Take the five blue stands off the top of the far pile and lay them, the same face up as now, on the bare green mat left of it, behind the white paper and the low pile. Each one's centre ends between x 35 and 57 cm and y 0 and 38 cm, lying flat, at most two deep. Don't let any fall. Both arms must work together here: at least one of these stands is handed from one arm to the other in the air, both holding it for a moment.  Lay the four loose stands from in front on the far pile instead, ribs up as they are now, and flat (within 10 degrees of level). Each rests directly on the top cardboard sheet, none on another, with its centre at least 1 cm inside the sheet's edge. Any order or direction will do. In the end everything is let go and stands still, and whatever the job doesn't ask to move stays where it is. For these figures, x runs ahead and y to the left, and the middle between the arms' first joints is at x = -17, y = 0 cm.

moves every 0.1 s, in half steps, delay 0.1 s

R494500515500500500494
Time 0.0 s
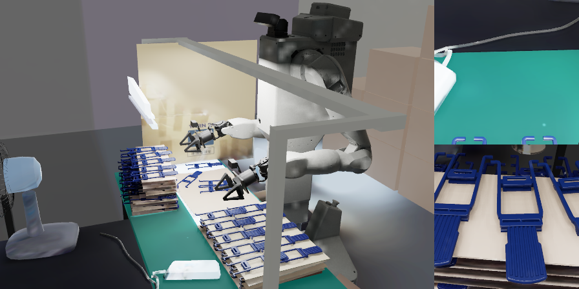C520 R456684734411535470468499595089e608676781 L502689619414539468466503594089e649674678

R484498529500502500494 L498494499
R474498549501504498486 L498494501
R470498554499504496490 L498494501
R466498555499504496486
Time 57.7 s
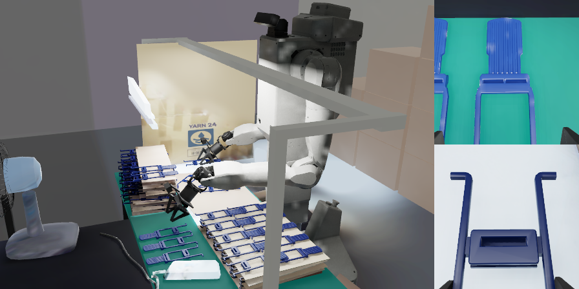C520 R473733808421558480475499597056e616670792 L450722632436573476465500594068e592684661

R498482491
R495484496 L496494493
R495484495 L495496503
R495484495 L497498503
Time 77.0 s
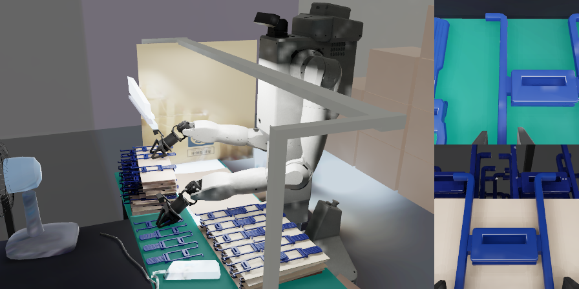C520 R415699745421558481476499597067e565685763 L436739642428564473465500594018e581681652

hold
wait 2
R504480499 L504484501
R510460501 L506468502
R532454497499500502490 L507444506499502502509
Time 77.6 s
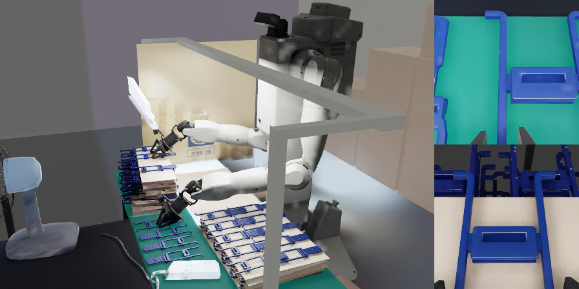C520 R416697745421559481476499597068e566685763 L436738643429565473465500594019e582682651

R553460490499498504490 L509432505499504504509
R568486488499498502482e565498519 L512424503498504506518
R569504482498498501488e569496520 L515428504499504504514
R551510488498498499494 L511446505499504504509
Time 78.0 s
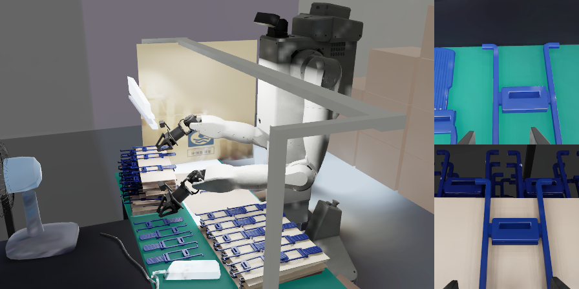C520 R425690744420556480475499597049e573685765 L438725645426563475468500595035e586682650

R550510493500500500492 L510444509499506504517
R554506493501500502492 L512438510499508504516
R546502490499500502495e548492520 L510446507499506504510
R553518488501500498495e551492527 L507446521498506506514
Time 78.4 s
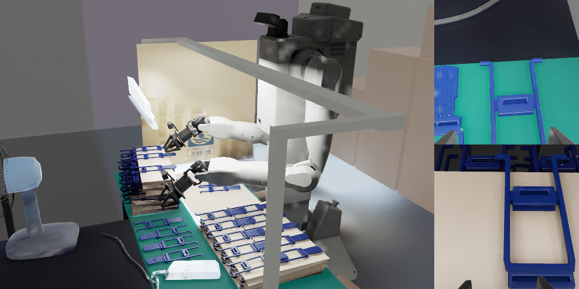C520 R436691741419555479475499597037e585683767 L440711647423560478472500596054e589682648

R554518493501498498495 L507444535499506504513
R545510496 L505454533499506504508
R552516492 L501458540499506504508
R562520488e557482525 L499458546499506504508
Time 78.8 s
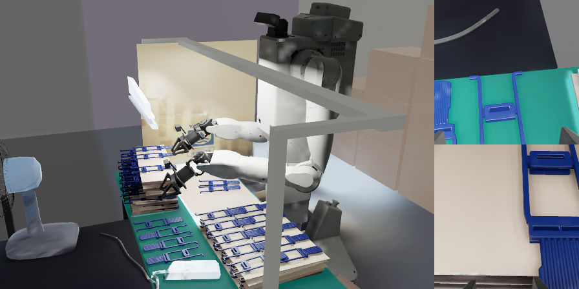C520 R444693741420556479474499597032e594681771 L441703652421558480476500597067e590683647

R571524483501498496495e563478533 L499458556499506504509
R576532488502498494495 L495458561501506504505
R570530497503500497500 L494468559501504504505
R571528493501500496500e560472530 L493474554499504502500
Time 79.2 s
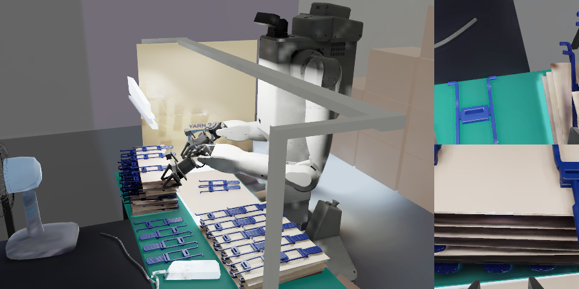C520 R458698738420557479474499597027e606677775 L441696663419556484480500598077e589683650

R573532485500498494500e557472535 L493478554499504502500e485498508
R572532489502496494500 L492478556e482498505
R567532498 L488476555501504504500
R568532496504500495500 L488476551
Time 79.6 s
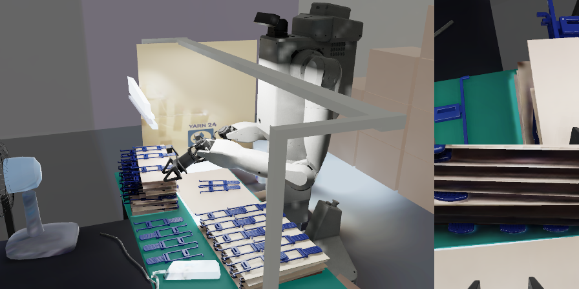C520 R470703735422559478473500596027e616672779 L440694673419556485483501598078e587683653

R572532489502498494500e548468530 L489480553501504502500
R569530491502500494500e543466537 L489482559
R571532491 L489484559499504502500
R568532494502498494500 L490486557
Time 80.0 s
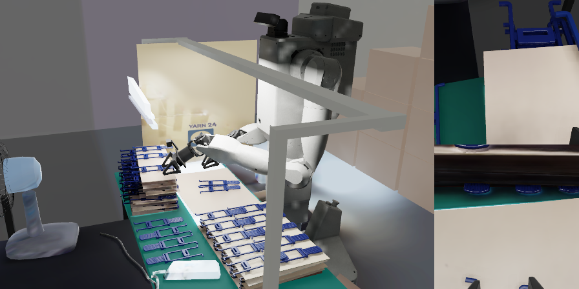C520 R483709733424561478472499596027e625666784 L439691683417555487485500599078e585683657

R571532493502498494500 L490484557499504502500
R569532491502498494500e535466529 L490484555
R571532493e532466534 L490484555499504502500
R564530493501498496500 L491486554
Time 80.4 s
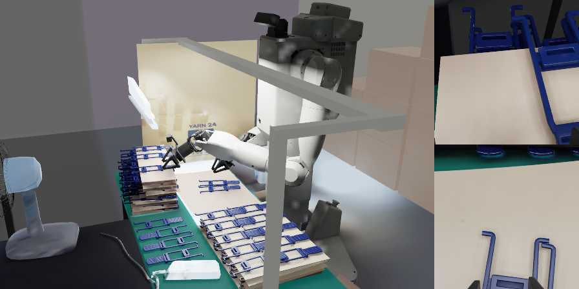C520 R496714731426563478472500596027e633660787 L437689694417554489487500599078e582682663

R544524500 L494490536
R536520498501498496500 L493494525499502502500
R531516494e506488524 L494496521
R531516494502500499500e502490528 L495498519
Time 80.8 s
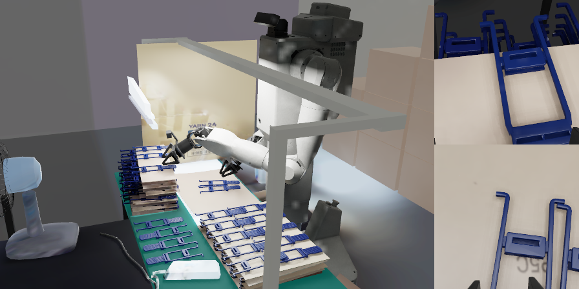C520 R504719730427565478471500596027e637655791 L436688701416554491489500599078e580682667

R528518498 L495496519
R519512499 L495494517
R513510498501498498500 L496496513
R511512499 L495498509e493498494
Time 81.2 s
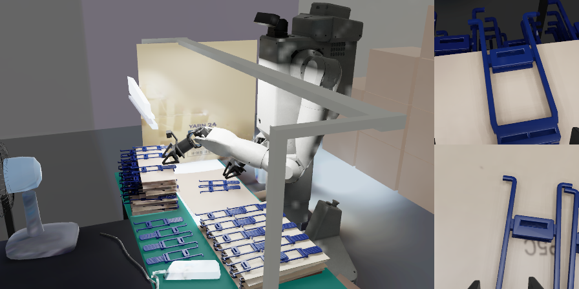C520 R509721730428566479471499596027e637654795 L436688704416554491490500599078e579682668

R507510498e494500515 L496500505e494498492
R504504499e494500515 L496496505
L499496498
hold
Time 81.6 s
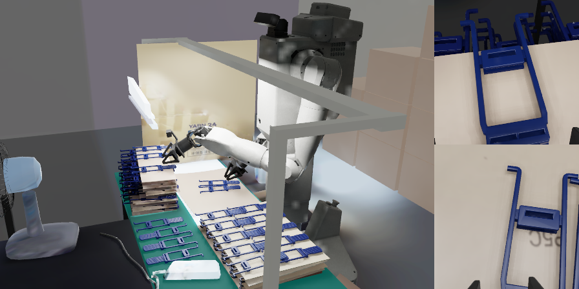C520 R510723729429567478470499595027e637654796 L436688706416554491490500599078e578681668

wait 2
R488512497 L480506498
R477526493498500501500 L463512498501498496500
R462540487497502503500 L444518501502496492500
R452546486 L431514507504496493500
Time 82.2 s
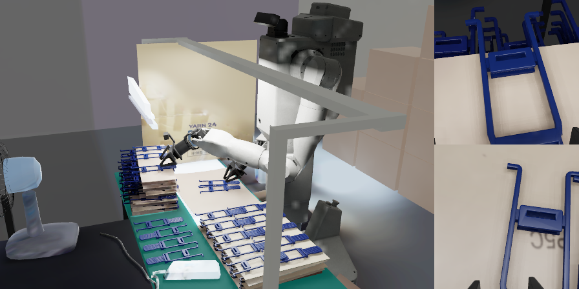C520 R507728729428566478470499596027e633657795 L430692703418556489487501599078e573680669

R454550485497500503500e451542490 L436520513504498495500
R458550486e452538495 L448530508
R471542494 L470534504
R481530495 L486534498e482494484
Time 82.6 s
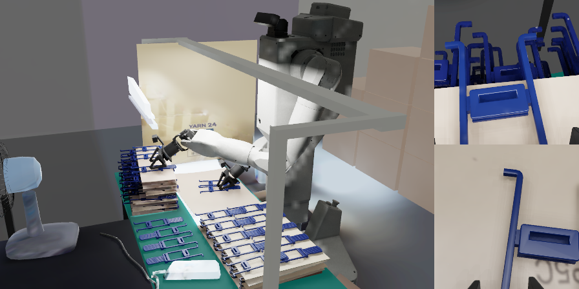C520 R500738727427565478471500596027e626663793 L420696705419558489486500599078e565677671

R491514495 L496520501e489496487
R497504497 L496506499
R501502498500500500473 L495496495498498499460
R501500496500500500473 L498496499500498500460
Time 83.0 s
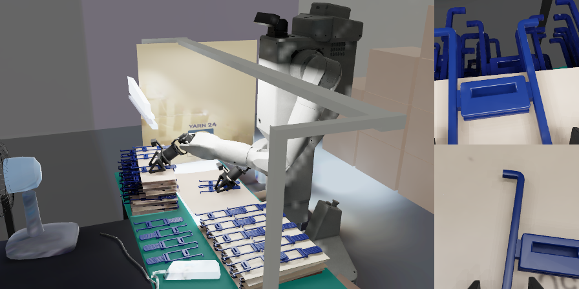C520 R498739727427564478471500596014e624665792 L419699705420559489486500599065e563677670

R501500498500500500486 L500498500500500500465
R502502499500500500495 L500500500500500500470
R501500498500500500495 L499500502500500500470
R501500498500500500495 L499500502500500500470
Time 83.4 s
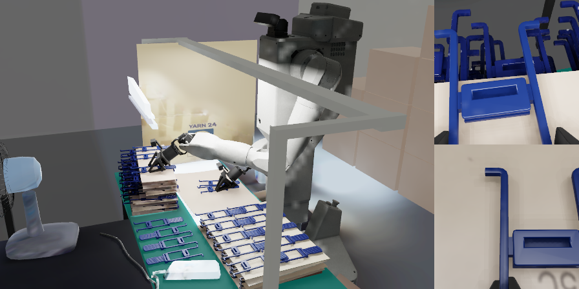C520 R498739727426564478471500596005e624665792 L419699704420559489486500599060e563676670

R497488497 L501490502
R493476496 L499478502
R483452495 L500460500
R477434491 L499444502
R479442492 L499450504e488496490
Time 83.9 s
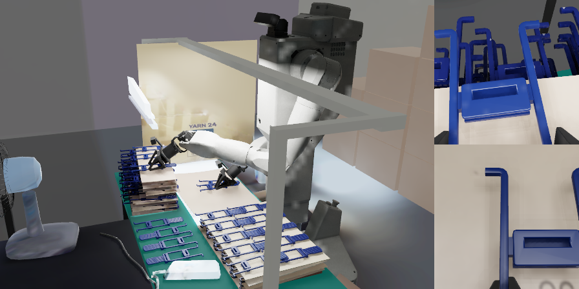C520 R496732725427565477470500595005e624665792 L420694704420559488486501599060e563676670

R485460496 L498464506e487496488
R494484500e493502509 L498480501
R498494501e493502510 L500494492
R498498501 L500502494
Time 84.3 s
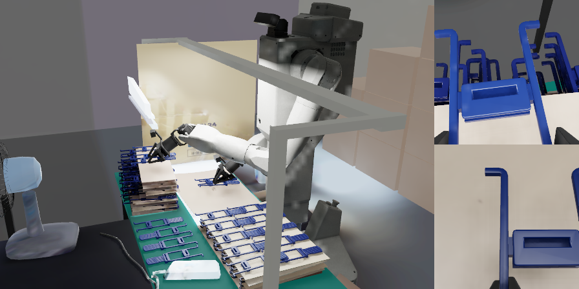C520 R495727725427565478471500596005e624665792 L419688706419558489486499599060e561676670

L500504494
L501502496
hold
hold
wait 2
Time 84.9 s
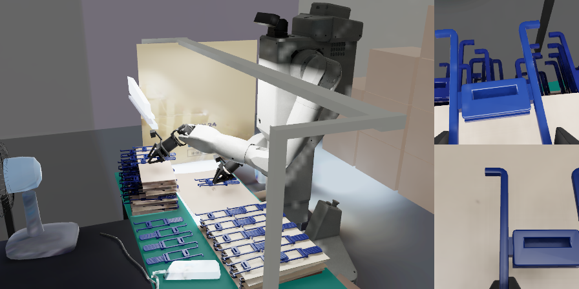C520 R494727725427564478471500596005e623665793 L419689705420558489486500599060e562676668

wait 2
R487482502499500504495 L505500483
R474464505498502506495 L510500465
R460446507497502510495 L512502449499498502490
R454438510497502512495 L515506446
R459446511497500510495 L515506456499500502490
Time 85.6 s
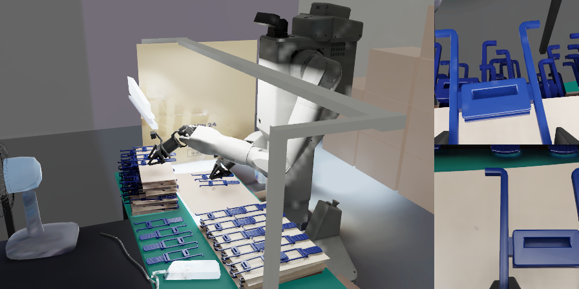C520 R488718726423560478472500596005e622666793 L421688696419558487485500599060e564677664

R458448509498500508495 L516504459
R457446506498500508495 L515502454499498502490
R455446504497500510495 L515502456
R453446503497500510495 L515504456499500502490
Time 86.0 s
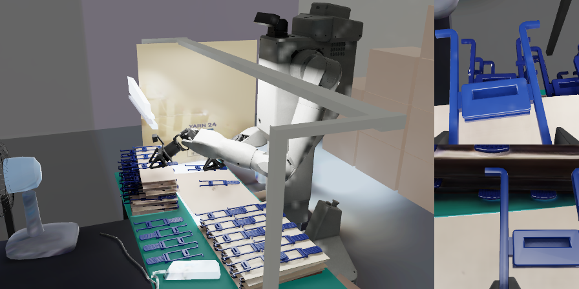C520 R481709727420555477473500596005e618668794 L423689689419557486484501599060e567678659

R449450504498500508495 L515506456501500502490
R451454503498500506495 L513506456
R446454499498502506495 L515510448499498502490
R442454498 L517510449
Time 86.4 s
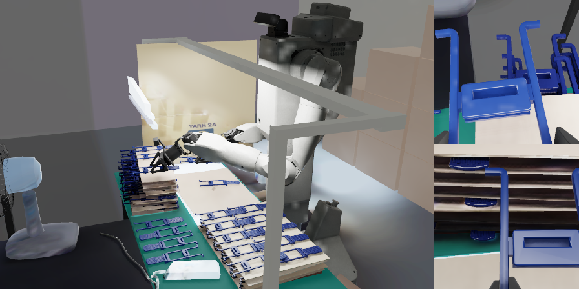C520 R472700728417551477473500596005e612671793 L426690680419556486483501599060e571679653

R455464498 L513508460499500504490
R451466496 L514514452499498504490
R448472492498500501495 L513518446
R441478487 L516524438501498502490
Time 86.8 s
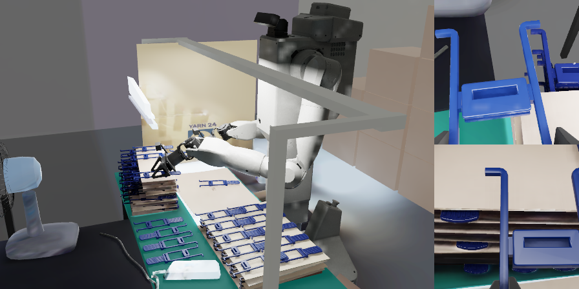C520 R462693728416550478474499597005e604676790 L428692670418555485483500598060e576679646

R435476488500502500495 L517530432
R436484484501502496495 L515542440500496500490
R437490482500502494495 L512550449
R435494481500502492495 L508558459501498498490
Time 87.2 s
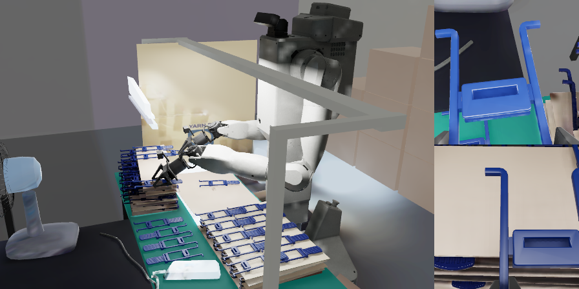C520 R451690725417552478474500597005e592680784 L431697658417554483480500598060e580679640

R435498481502502492495e422518474 L505562466501498496490
R435500479502502492495e421514478 L501568473
R437502480502500492495 L499570481501498496490
R437504480503500490495 L498570485
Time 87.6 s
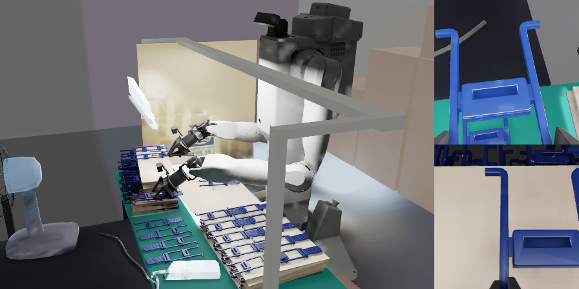C520 R439690722420557480476500597005e578684778 L432709651419556482479500598060e582679638

R437504480503500490495 L495568490499498498490
R441508479502502492495 L493566494499500498490e490504520
R451510482500502494495 L490556497501500498490
R468512487e456498502 L491538504
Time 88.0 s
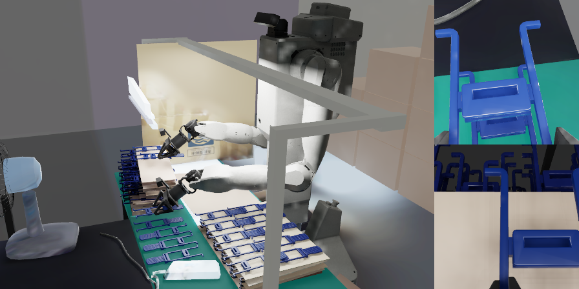C520 R427691718423561481476499597005e565685773 L432724647421558481477501597060e581679639

R479516492501500496495e466498517 L495530505
R484522499 L493524502
R485520502 L493520504500500500490
R490516499501500498495 L496518507
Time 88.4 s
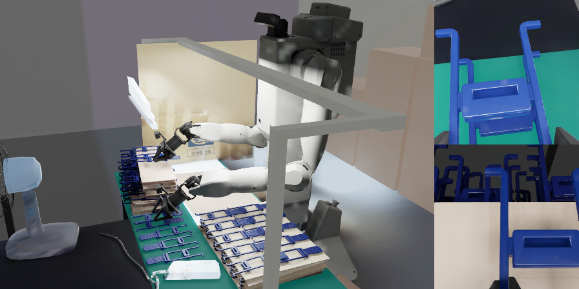C520 R423695717425564482476500597005e559684774 L432732646422559480476501597060e580679641

R492512500e481498515 L495512511
R494512498e483496524 L493510509
R497514503 L493510509
R498516508 L494510507
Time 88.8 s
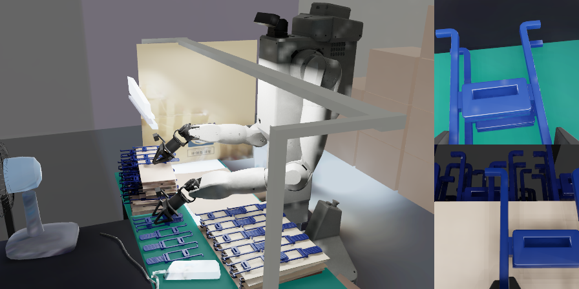C520 R423697715425564481476500597005e557684776 L431734647422559480476501597060e579679642

R499516504 L496510507
R499512502e491498516 L495504509
R499508502e491498516 L495498509
R501504504 L495498509
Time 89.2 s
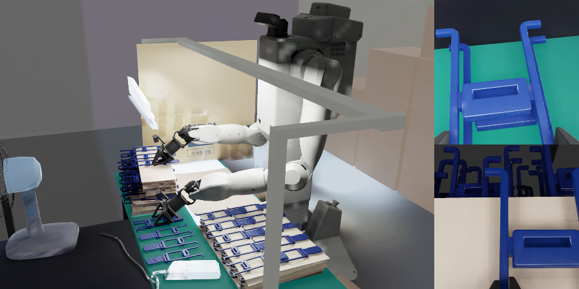C520 R422699716425564481476500597005e556684778 L431736647422559480476501597060e579679642

L497498510
L498498508
L499498504
hold
